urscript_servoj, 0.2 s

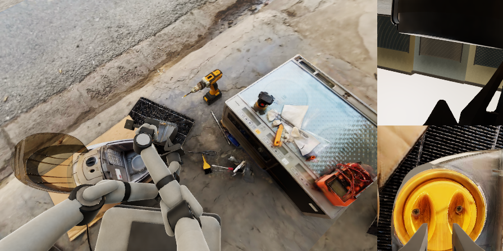R joints -16 -14 -35 -70 -62 43 -62, 541 109 143, 25 27 -93, 96 -18 21, 16. L joints -41 -6 -115 -50 -98 60 -83, 499 10 160, 90 37 -25, -40 91 -11, 0. Camera 254 -174 935, 38 11 -92, 8 -99 -9
servoj([-0.2809, -0.2475, -0.6042, -1.2302, -1.0845, 0.7545, -1.0771]) # right
rq_move(208) # right
servoj([-0.7167, -0.1087, -2.0153, -0.8793, -1.7026, 1.0464, -1.4416]) # left
rq_move(255) # left

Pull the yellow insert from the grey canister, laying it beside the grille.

servoj([-0.2825, -0.2595, -0.5928, -1.2014, -1.0862, 0.7379, -1.0622]) # right
rq_move(207) # right
servoj([-0.7127, -0.1150, -2.0038, -0.8661, -1.7015, 1.0402, -1.4396]) # left
